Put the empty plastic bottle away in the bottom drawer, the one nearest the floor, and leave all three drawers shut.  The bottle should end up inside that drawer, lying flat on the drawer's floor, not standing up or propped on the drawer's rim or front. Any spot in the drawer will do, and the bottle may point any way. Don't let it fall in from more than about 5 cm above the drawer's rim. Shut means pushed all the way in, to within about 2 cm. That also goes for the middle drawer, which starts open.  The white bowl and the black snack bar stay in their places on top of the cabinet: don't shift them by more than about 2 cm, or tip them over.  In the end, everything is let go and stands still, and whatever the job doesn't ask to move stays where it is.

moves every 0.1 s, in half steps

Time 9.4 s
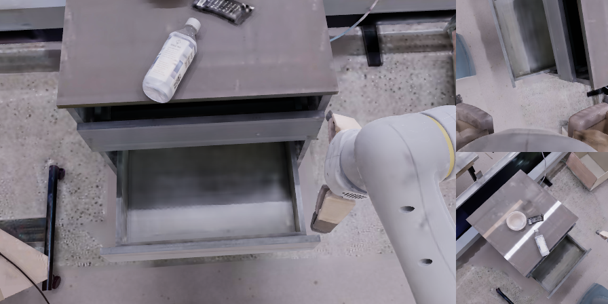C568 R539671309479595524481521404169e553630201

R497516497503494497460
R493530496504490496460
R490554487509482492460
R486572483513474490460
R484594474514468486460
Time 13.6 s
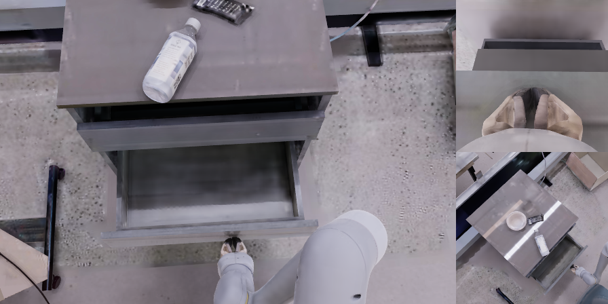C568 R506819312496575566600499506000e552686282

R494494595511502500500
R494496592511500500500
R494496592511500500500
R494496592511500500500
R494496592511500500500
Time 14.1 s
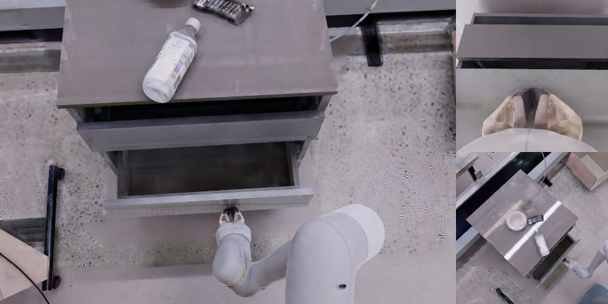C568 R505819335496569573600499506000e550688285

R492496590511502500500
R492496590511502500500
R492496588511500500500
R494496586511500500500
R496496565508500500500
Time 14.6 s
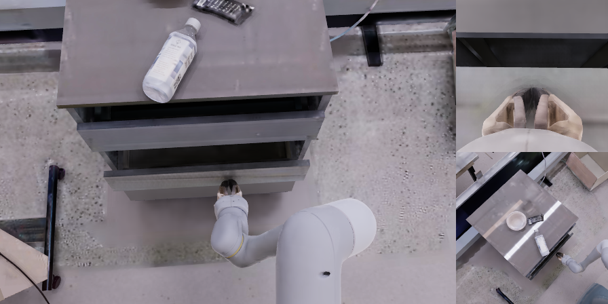C568 R504818356496562579600499505000e546691289

R496496545
R498500518
R498500507
hold
hold
R500500506
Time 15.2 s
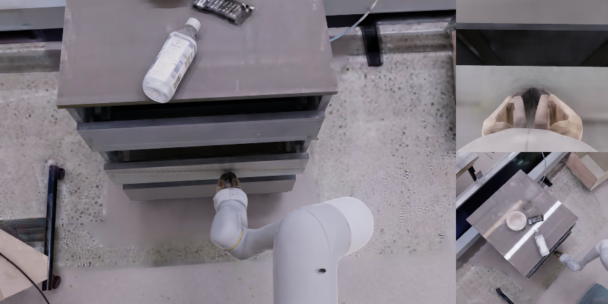C568 R503818360496561579600499506000e545692290

R500498511
R500498514
R500498511
R501498510
R500498511501500501500
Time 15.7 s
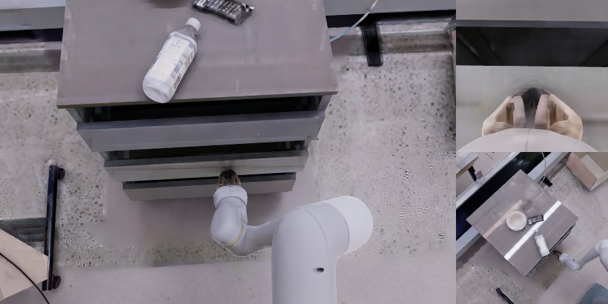C568 R503818362496561579600499506000e545692290

R501498513
R501498510
R501498510
R501498513
R501498516
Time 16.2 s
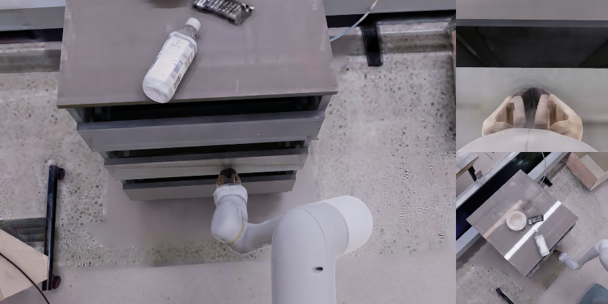C568 R503819363495561579600500506000e545693290

R500494517
R500500500500500500500
R500500500
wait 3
R502504490
R503512477
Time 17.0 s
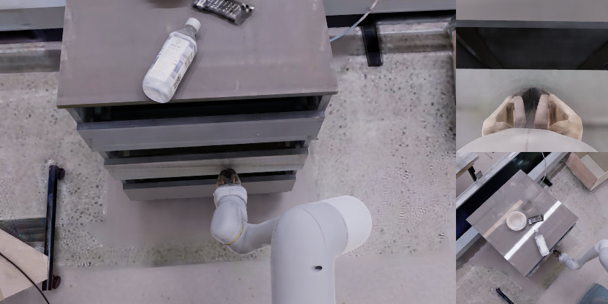C568 R503820362495561579600499506000e545695291

R505536462503502500500
R508554451
R504580460
R505590479
R504590502
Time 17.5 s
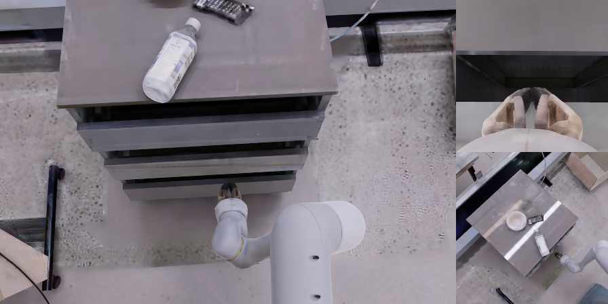C568 R504835357496560580600499505000e546708294

R500584514
R496566531
R496552540
R496534548
R496526548
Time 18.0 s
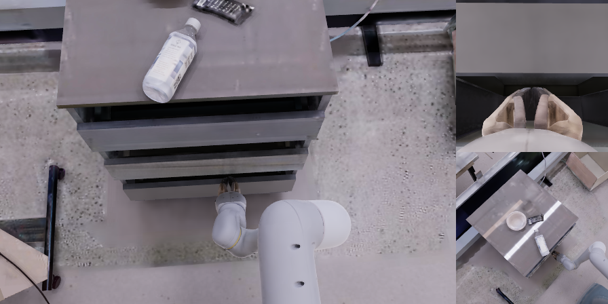C568 R504847366496560580600499505000e541719298

R496520548
R496522548
R496518537
R498516527
R500510511
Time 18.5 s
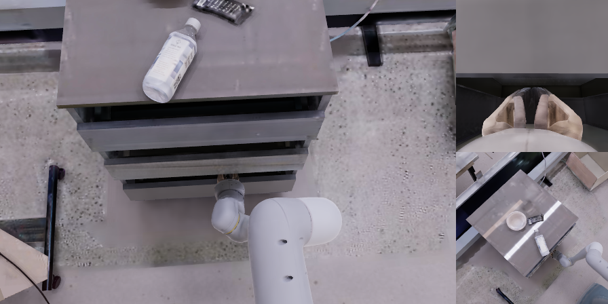C568 R503851377496560580600499505000e537723301

R500506500
R500504497
R500504497
R500504497
R500504497
R500502497
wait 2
R500506497
R500510497
R500512497
R500508500
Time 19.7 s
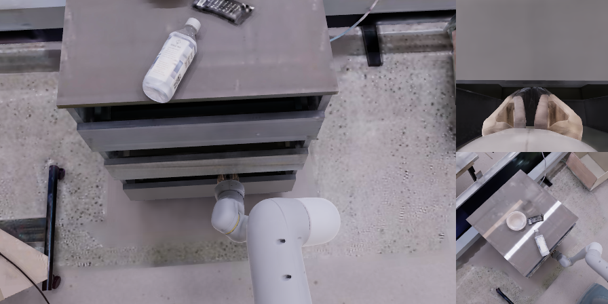C568 R503853377496560580600499505000e536725301

R500508500
R499510499
R499512499
R499508499
R500510497
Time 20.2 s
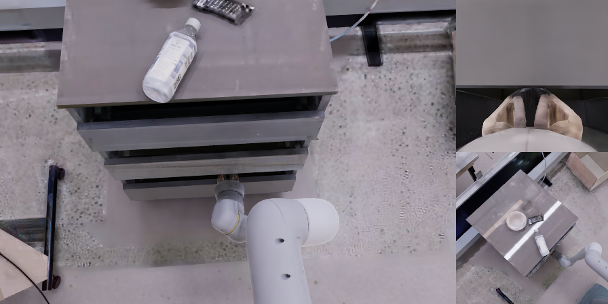C568 R503854378496560580600499505000e536726301

R499514496
R500518494500502500500
R499518493
R500500500500500500500
R500500500
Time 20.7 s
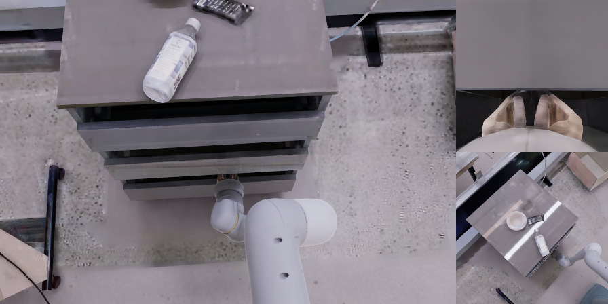C568 R503855379497559581600499504000e535728301

hold
hold
hold
R500506494494500500500
R500508492489500500500
R500514483480500500500
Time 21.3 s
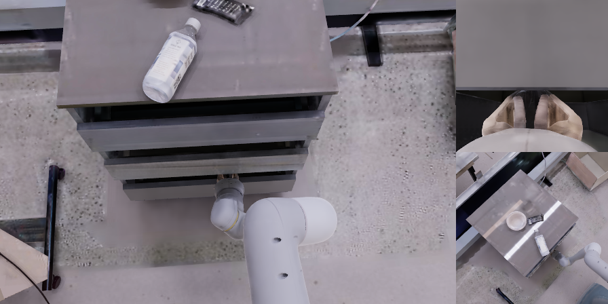C568 R503855379497562579600499504000e535726302

R499518476475500499500
R501522466470498498500
R500524459470498498500
R500522450470498498500
R500522445469498496500
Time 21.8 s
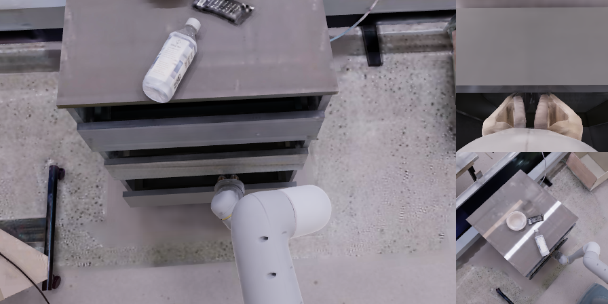C568 R503859371498580560600499504000e528716303

R502520432470498498500
R500518422472498499500
R502516415475500499500
R501512411479498498500
R502508410487498498500
